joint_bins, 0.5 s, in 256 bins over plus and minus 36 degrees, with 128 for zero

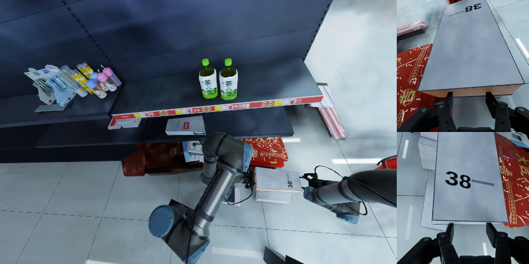R joints -96 -155 -114 4 124 -114, 512 -339 362, 14 57 -81, 91 24 32, 61. L joints -102 -166 -122 49 63 60, 431 -49 357, 34 -57 -75, -94 -25 -23, 61. Camera 121 39 1493, 42 35 -84, 38 -90 -19

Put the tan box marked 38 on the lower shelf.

133 140 132 113 129 129 175 136 142 121 120 123 132 173
